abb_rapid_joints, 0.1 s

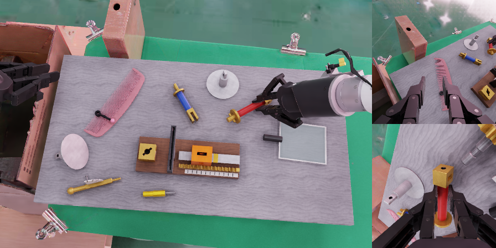R joints -64 65 44 30 -14 -59 125, 576 -139 201, 26 46 -85, -74 -47 -48, 15. L joints 49 -26 -51 -57 16 55 -19, 547 296 347, 56 -55 -62, -58 -79 18, 27. Camera 232 3 990, 34 3 -94, 8 -100 0
T_ROB_R: MoveAbsJ [-64.4,65.1,44.1,30.0,-14.2,-58.9,124.5], vmax, fine, tool0;
T_ROB_R: g_MoveTo 15.5;
T_ROB_L: MoveAbsJ [49.1,-25.7,-50.8,-57.1,15.9,54.6,-18.9], vmax, fine, tool0;
T_ROB_L: g_MoveTo 27.2;

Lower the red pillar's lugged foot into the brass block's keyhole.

T_ROB_R: MoveAbsJ [-61.1,64.4,43.3,32.2,-14.7,-59.7,126.2], vmax, fine, tool0;
T_ROB_R: g_MoveTo 0.0;
T_ROB_L: g_MoveTo 27.7;
